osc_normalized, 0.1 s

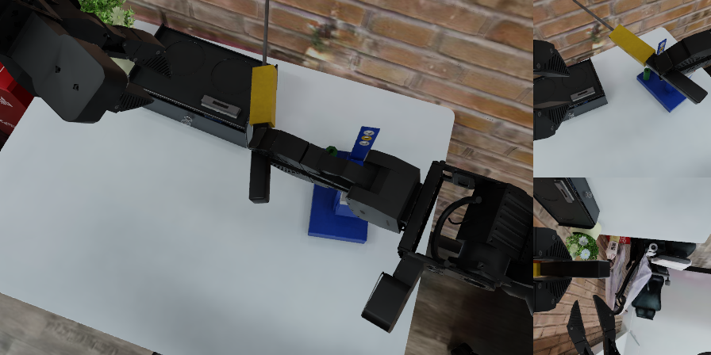R 386 103 305, 15 96 -26, -15 28 95, 18. L 399 251 337, 43 -20 -88, -79 38 -48, 31. Camera 174 15 771, 35 14 -93, 38 -93 0

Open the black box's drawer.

[0.083, -0.044, 0.017, 0.012, 0.269, -0.081, 1.00, -0.026, 0.087, -0.065, -0.082, 0.083, 0.233, 0.35]
